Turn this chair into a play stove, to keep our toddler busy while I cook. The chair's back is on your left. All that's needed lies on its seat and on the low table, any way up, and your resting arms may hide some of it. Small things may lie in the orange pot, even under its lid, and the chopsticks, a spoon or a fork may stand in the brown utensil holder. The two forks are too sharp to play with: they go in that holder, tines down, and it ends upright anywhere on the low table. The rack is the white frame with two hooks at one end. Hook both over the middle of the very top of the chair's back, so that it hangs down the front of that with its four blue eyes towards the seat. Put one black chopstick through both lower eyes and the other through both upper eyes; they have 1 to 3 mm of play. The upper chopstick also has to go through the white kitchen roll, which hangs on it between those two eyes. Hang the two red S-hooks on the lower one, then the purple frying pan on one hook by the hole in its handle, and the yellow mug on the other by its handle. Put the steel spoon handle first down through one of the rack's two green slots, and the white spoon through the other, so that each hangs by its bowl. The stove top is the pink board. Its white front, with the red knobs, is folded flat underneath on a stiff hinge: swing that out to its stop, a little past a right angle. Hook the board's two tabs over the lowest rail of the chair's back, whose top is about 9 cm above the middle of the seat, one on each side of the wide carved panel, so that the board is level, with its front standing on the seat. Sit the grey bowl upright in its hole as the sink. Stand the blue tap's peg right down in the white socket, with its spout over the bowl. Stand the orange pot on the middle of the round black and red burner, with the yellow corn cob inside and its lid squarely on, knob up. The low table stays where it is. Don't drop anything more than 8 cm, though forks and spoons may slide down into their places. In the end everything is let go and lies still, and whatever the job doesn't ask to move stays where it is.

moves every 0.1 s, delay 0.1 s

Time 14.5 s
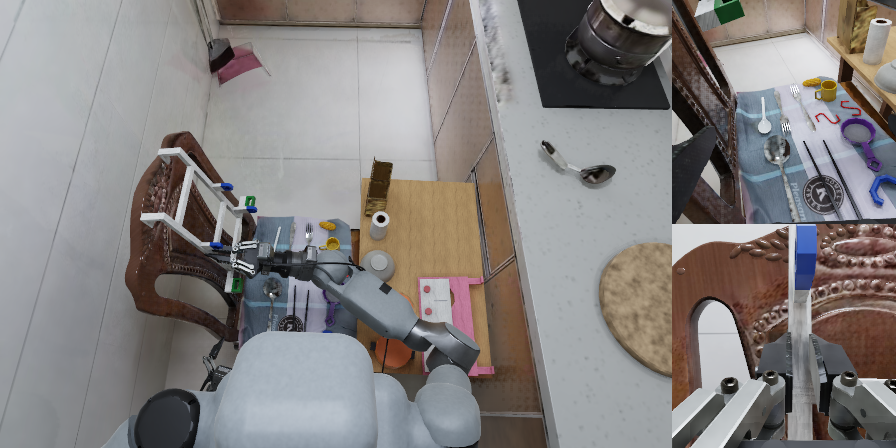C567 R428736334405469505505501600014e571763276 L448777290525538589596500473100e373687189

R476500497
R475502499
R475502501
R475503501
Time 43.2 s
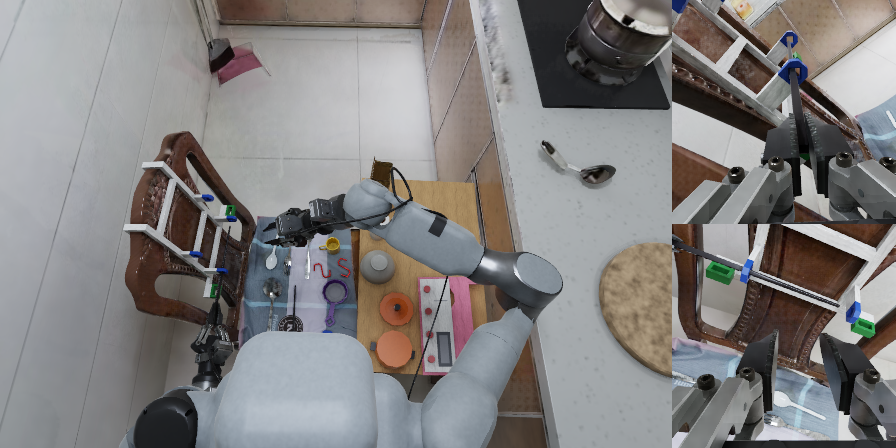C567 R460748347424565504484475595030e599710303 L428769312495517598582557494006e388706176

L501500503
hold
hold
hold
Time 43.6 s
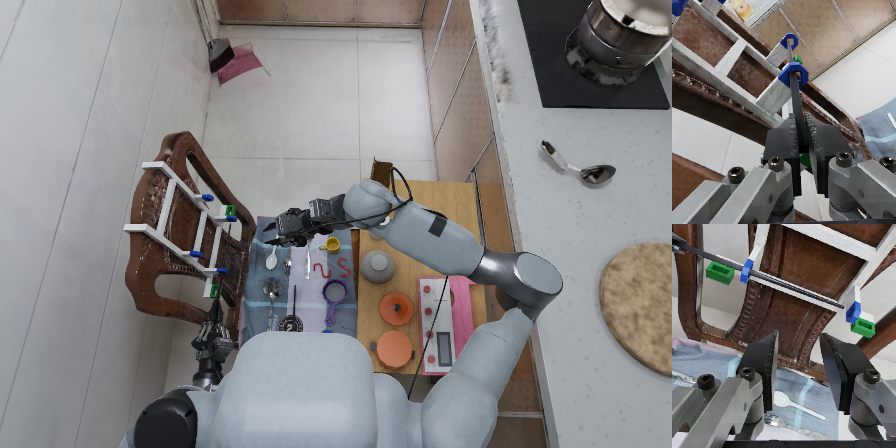C567 R460748347424565504484475595030e599710303 L429769313495517598582557494006e388708177

hold
L500500502
L500501504
L500500508499500500495
L500500511
L501498513
L501499513
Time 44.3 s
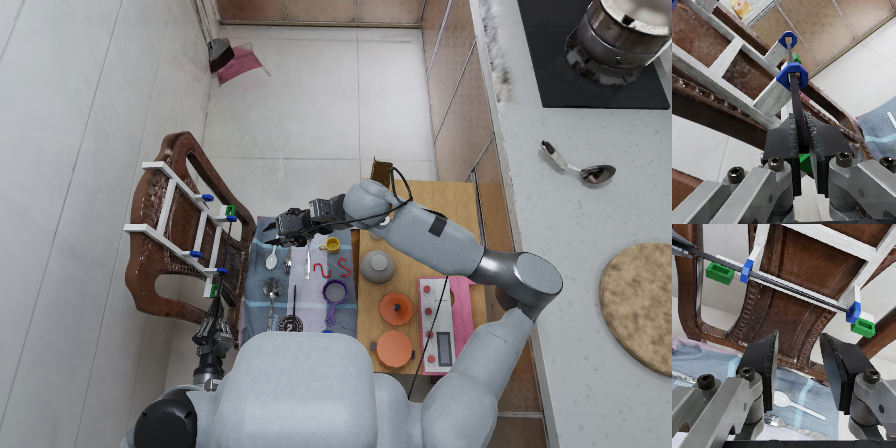C567 R460748347424565504484475595030e599710303 L429770316495518598582557493006e388710178

L501499512
L501499510
L501499508
L501499507
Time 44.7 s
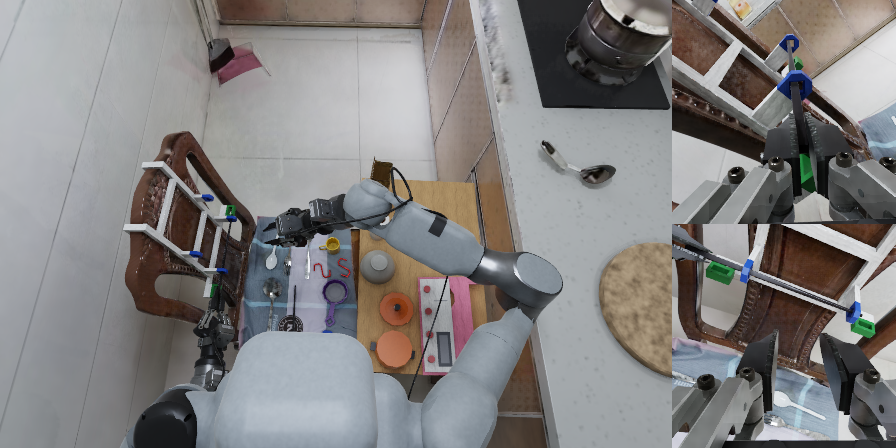C567 R460748347424565504484475595030e599710303 L429769321495518598582557494006e388715179

L501500507
L501500508
L501500506
L501500502500500500523
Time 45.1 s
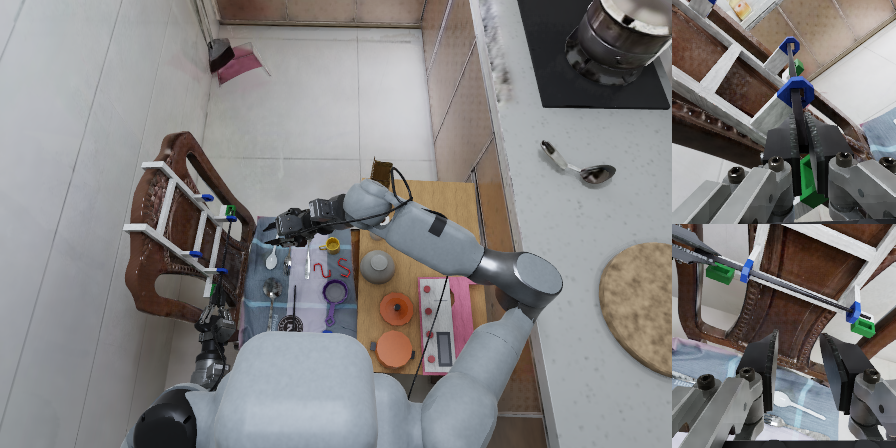C567 R460748347424565504484475595030e599710303 L429769323495518598582557494006e388717180

L500500500500500500523
L500500500500500500519
L500500500500500500506
hold
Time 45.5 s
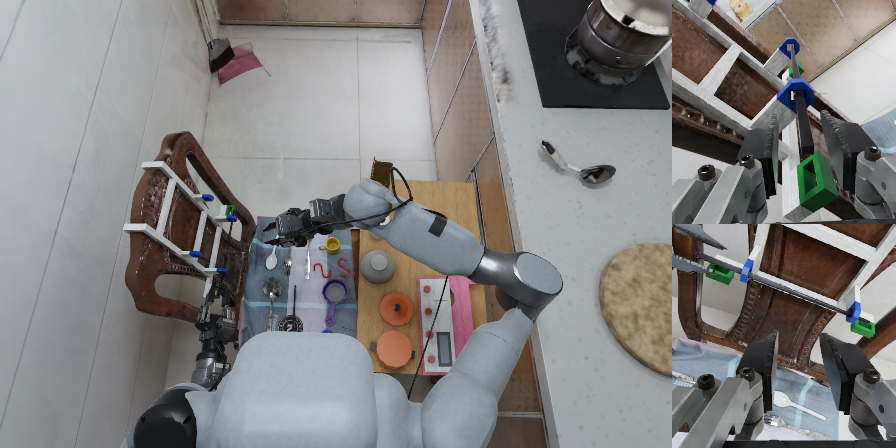C567 R460748347424565504484475595030e599710303 L429769324495518598582557494027e388717180

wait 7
R501509496501496498500 L500499490
R501519492502493496500 L501497480
R503530489503490493500 L504499472497500497500
R504534487504488491500 L507501469496501494500
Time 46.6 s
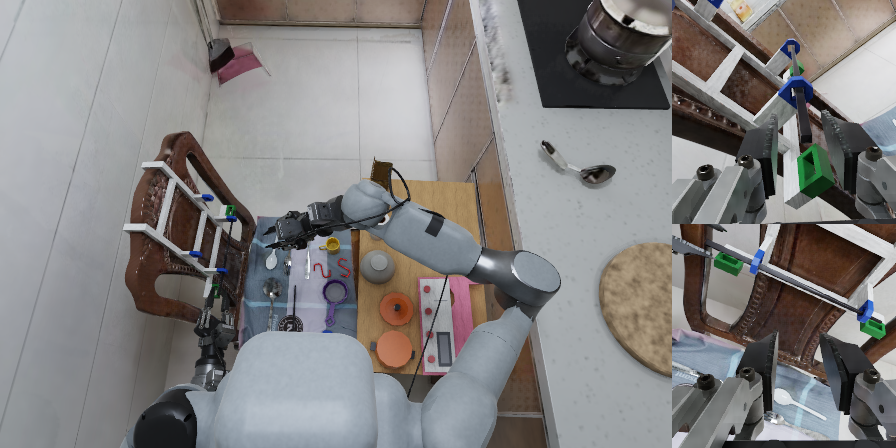C567 R460752345426567501476473593030e598710304 L430768319496517598582557493028e387713179

R503528489504491493500 L507502474497501494500
R503528489504491493500 L509506479495502492500
R504532487504489492500 L512507481494503489500
R503528488503490493500 L511506484495503491500
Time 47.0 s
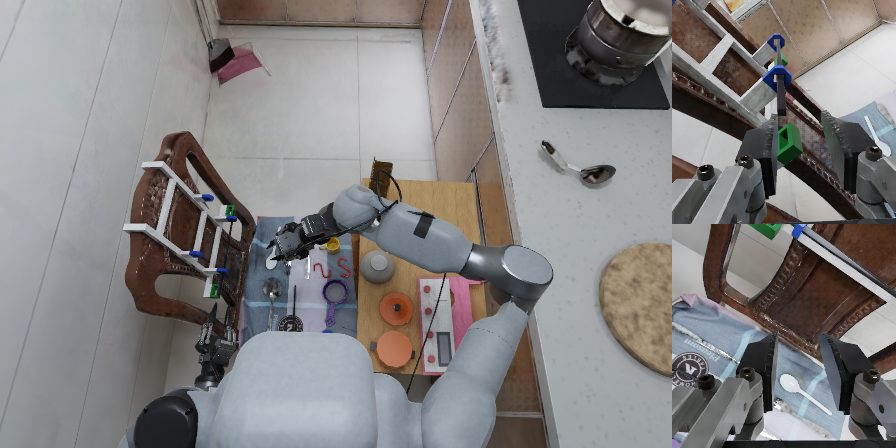C567 R461764341433574495460470587030e595709307 L433770310500523597588547489028e386703177

R504528489503491493500 L511506484495503491500
R505532488504489492500 L513507482494503489500
R503528488503490493500e489506505 L511506484495502491500
R504528489503491493500e488507505 L511506484495502490500
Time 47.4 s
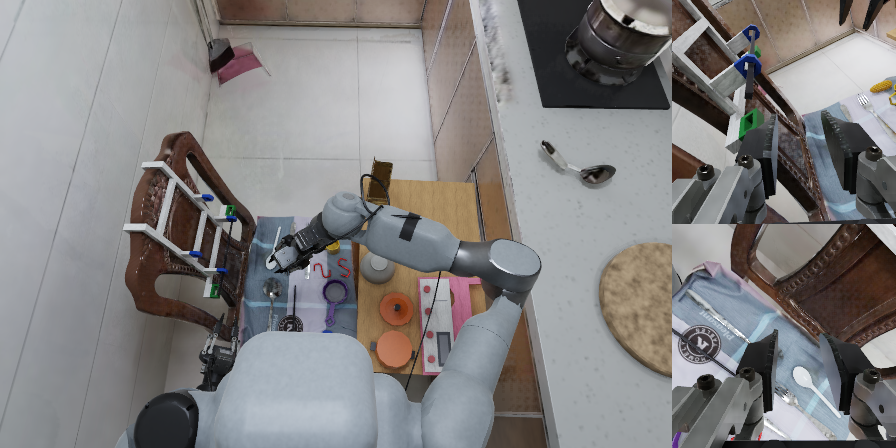C567 R462776336442581490445470578030e590708310 L438772303507529595593533483028e383696178

R503531487504489493500 L513508482494503488500e487485511
R503528487503490493500 L511507484494503491500
R504529487503491493500 L512507484494503491500
R505532488504489492500 L513507482494503488500
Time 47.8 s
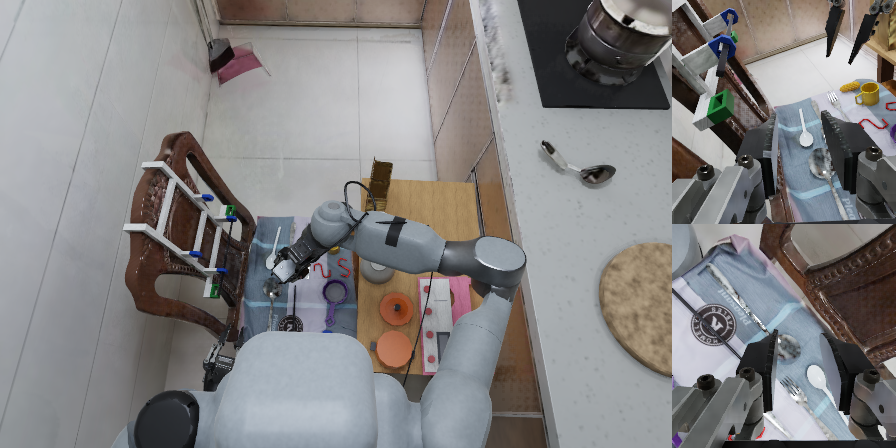C567 R463786332451586487432472568030e585710312 L442775297515534593596518478028e379691181

R504528488503490493500 L511506484495503490500
R504528489503491493500e485508505 L508506487496502494500
R506532489504489492500e483510504 L507506488497502494500
R503529486503490493500 L506505490497502495500
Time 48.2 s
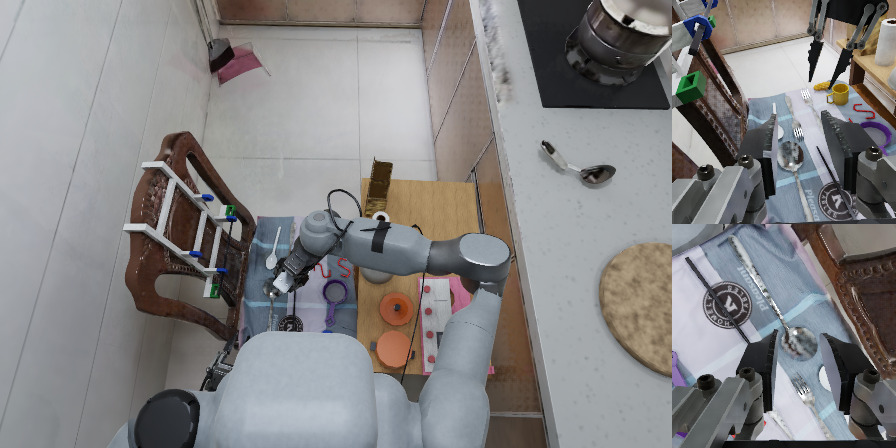C567 R464798328462592487421475555030e579711315 L446776292522536590597504475028e376688185

R504529487503491493500 L503504494498501498500
R505532487504489492500 L501501498
R505528487503490493500
R505528487503490493495e483512502
